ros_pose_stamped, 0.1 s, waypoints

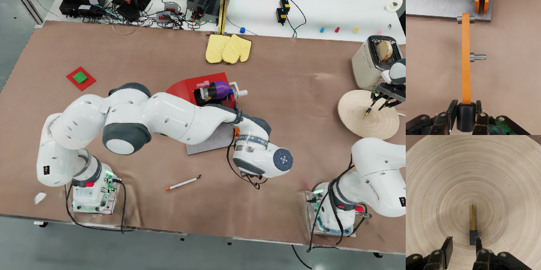R 471 -798 73, -17 2 -98, 57 82 -8, 31. L 66 -165 80, 19 10 -98, 41 -91 -1, 26. Camera -283 28 1110, 44 3 -90, 9 -100 1
right_pose: {position: {x: 0.4715, y: -0.7983, z: 0.0729}, orientation: {x: -0.301, y: -0.950, z: 0.015, w: 0.086}}
right_gripper: {position: 0.0313}
left_pose: {position: {x: 0.0661, y: -0.1652, z: 0.0796}, orientation: {x: -0.972, y: -0.209, z: -0.103, w: 0.029}}
left_gripper: {position: 0.0259}

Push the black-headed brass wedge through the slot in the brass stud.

right_pose: {position: {x: 0.4803, y: -0.7928, z: 0.0644}, orientation: {x: -0.302, y: -0.950, z: -0.005, w: 0.084}}
right_gripper: {position: 0.0318}
left_pose: {position: {x: 0.1070, y: -0.1542, z: 0.0811}, orientation: {x: -0.979, y: -0.163, z: -0.124, w: 0.025}}
left_gripper: {position: 0.0000}
